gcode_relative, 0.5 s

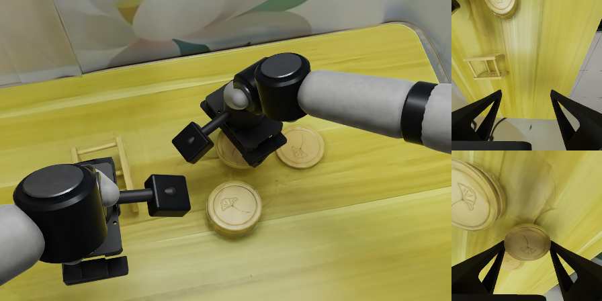R 487 -13 40, 1 2 -100, 90 44 2, 78. L 317 194 173, 4 3 -100, -100 -2 -4, 89. Camera 30 92 868, 47 -8 -88, -17 -98 0

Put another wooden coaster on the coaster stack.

T1 G91 G1 X-68.2 Y26.1 Z24.3 A0.0 B0.0 C0.0 S61.6
